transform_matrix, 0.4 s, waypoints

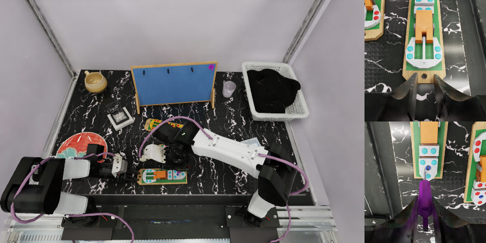R 159 -28 121, -4 25 -97, 100 5 -3, 16. L 156 148 25, 3 -95 -30, -100 -3 0, 22. Camera -124 -21 889, 54 -2 -84, 0 -100 2
right matrix: -0.036 0.998 -0.043 0.159 0.968 0.046 0.248 -0.028 0.249 -0.033 -0.968 0.121; gripper: 0.016
left matrix: 0.012 -0.999 0.031 0.156 -0.303 -0.033 -0.953 0.148 0.953 0.002 -0.303 0.025; gripper: 0.022

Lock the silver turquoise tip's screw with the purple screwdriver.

right matrix: -0.035 0.999 -0.014 0.163 0.962 0.038 0.269 -0.024 0.269 -0.004 -0.963 0.123; gripper: 0.001
left matrix: 0.025 -0.999 0.034 0.155 -0.343 -0.040 -0.938 0.151 0.939 0.012 -0.344 0.013
